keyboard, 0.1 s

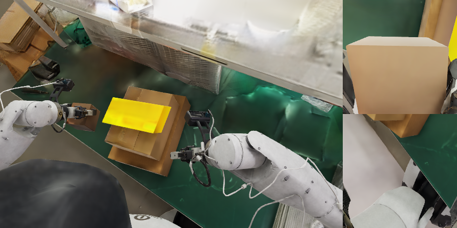R -114 688 178, -61 77 21, 80 59 15, 120. L -543 705 387, 7 90 44, 99 0 -16, 106. Camera 1008, -22 88 42, 97 24 0

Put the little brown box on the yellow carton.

L> d12 r11 s1 e1 x36
